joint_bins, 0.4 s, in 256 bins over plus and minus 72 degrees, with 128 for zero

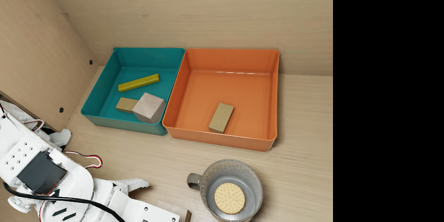R joints 20 19 -8 61 108, 259 -88 61, 31 -14 -94, -10 -99 11, 64. Camera 403 -91 402, -34 47 -82, 93 26 -24

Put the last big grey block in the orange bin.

127 136 118 130 128 143
